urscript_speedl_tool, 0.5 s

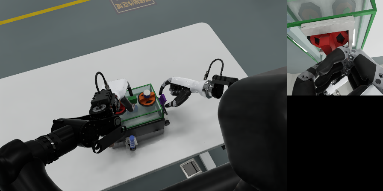R 70 839 549, -90 31 -31, -33 0 94, 46, tips -68 108 188, -75 175 204, -73 119 151, -92 124 140, -112 129 130. L -37 790 518, 65 74 17, -19 -6 98, 29, tips 49 113 185, 52 179 195, 53 126 143, 74 131 135, 94 134 126. Camera 968, 0 83 56, 100 0 0

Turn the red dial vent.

speedl(in_tool([0.079, 0.002, -0.027, 0.00, 0.01, 0.00]), a=5) # right
rq_move(106) # right
set_thumb([0.000, 0.000, 0.000]) # right
set_index([0.000, 0.003, 0.000]) # right
set_middle([0.000, 0.000, 0.000]) # right
set_ring([0.000, 0.000, 0.000]) # right
set_little([0.000, 0.000, 0.000]) # right
speedl(in_tool([-0.055, 0.007, -0.064, 0.00, -0.01, 0.00]), a=5) # left
rq_move(153) # left
set_thumb([0.000, 0.000, 0.000]) # left
set_index([0.000, 0.002, 0.000]) # left
set_middle([0.000, 0.000, 0.000]) # left
set_ring([0.000, 0.000, 0.000]) # left
set_little([0.000, 0.000, 0.000]) # left
